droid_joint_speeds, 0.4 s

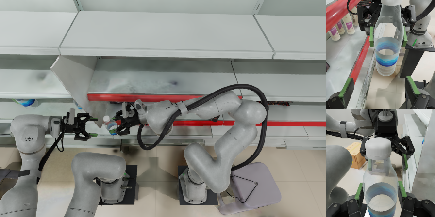R joints 126 -63 -60 -160 39 186 -90, 191 225 289, -20 94 -28, 98 21 1, 57. L joints -7 -82 62 -158 -2 88 90, 194 305 264, 18 -88 -45, -98 -20 1, 86. Camera -179 -33 1054, 53 -2 -84, 0 -100 2

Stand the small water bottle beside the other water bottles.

[0.11, -0.01, -0.04, 0.04, 0.00, 0.08, 0.00, 0.79, 0.03, 0.05, -0.02, 0.00, -0.03, 0.00, 0.05, 0.00]
